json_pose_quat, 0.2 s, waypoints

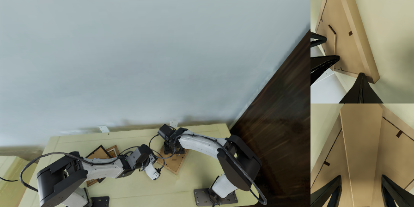R 233 -134 28, 18 -2 -98, -5 -100 1, 61. L 198 -32 26, 34 -61 -71, -34 63 -70, 0. Camera -70 -22 822, 64 -3 -77, -7 -100 -1
{"right": {"position": [0.233, -0.134, 0.028], "rotation": [0.007, 0.996, -0.027, 0.088], "gripper": 0.061}, "left": {"position": [0.198, -0.032, 0.026], "rotation": [0.098, -0.230, 0.896, -0.367], "gripper": 0.000}}

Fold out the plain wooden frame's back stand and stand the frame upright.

{"right": {"position": [0.232, -0.135, 0.022], "rotation": [0.005, 0.996, -0.025, 0.088], "gripper": 0.062}, "left": {"position": [0.197, -0.030, 0.023], "rotation": [0.095, -0.231, 0.901, -0.355]}}
